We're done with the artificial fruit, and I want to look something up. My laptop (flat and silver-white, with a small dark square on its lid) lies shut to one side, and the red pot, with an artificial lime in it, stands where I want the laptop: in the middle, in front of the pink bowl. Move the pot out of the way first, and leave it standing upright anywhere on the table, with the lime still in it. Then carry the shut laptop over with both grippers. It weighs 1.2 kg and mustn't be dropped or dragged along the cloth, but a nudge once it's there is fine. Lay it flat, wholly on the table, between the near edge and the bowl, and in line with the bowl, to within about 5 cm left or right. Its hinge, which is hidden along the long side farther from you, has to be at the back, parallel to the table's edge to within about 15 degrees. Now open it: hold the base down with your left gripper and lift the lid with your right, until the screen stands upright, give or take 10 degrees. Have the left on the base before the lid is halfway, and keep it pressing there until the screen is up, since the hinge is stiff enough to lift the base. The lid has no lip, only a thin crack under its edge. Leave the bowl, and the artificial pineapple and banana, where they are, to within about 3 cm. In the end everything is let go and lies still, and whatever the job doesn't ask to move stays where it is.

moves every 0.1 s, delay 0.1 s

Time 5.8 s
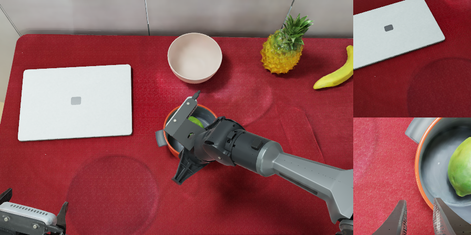C569 R503712309473595518558501582010 L434679277512559580597508479100

R518477497499505499500
R530475497499509499500
R539477497500512500500
R537484497500511499500
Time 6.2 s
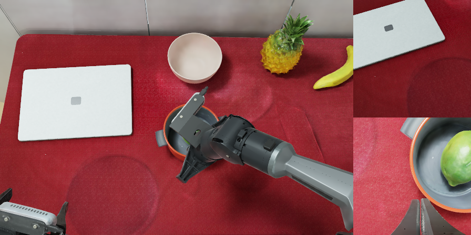C569 R508705309473594519561501579000 L434679277512559580597508479100

R541493495499510498500
R546497494499510498500
R550498494499511498500
R551499493499511498500
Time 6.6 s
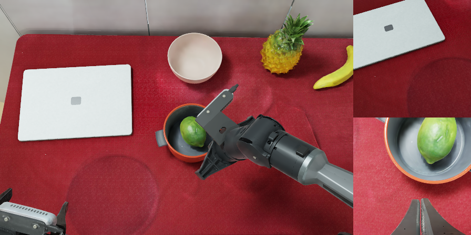C569 R519701308475594522570502571000 L434679277512559580597508479100

R551500493499511498500
R551501493499511498500
R538502493499507498500
R538503492499507498500
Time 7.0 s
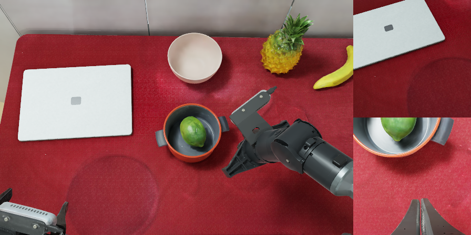C569 R534700309478594526578501562000 L434679277512559580597508479100

R541503492498508499500
R547503491498510499500
R535503490498507499500
R535503490498507499500
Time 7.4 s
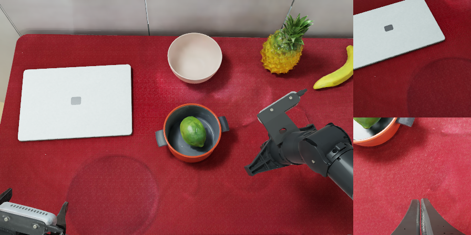C569 R547700308481594528584501554000 L434679277512559580597508479100

R539504490498508499500
R545504490498509499500
R533504489498506499500
R533505489498506499500
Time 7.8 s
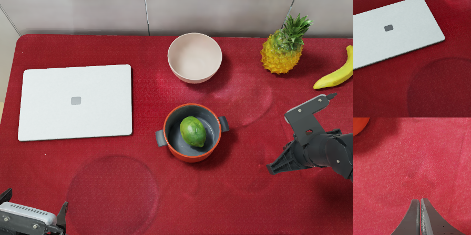C569 R559700308484594530589501546000 L434679277512559580597508479100

R537506489498508500500
R541506489498510500500
R540509489498510500500
R536512489498510500500
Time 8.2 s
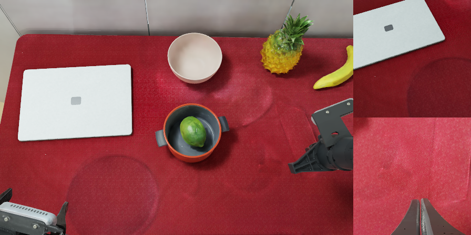C569 R572701307487594532593500536000 L434679277512559580597509479100

R528512490498508500500
R522513492499507501500
R518513494499507501500
R515514495499506501500
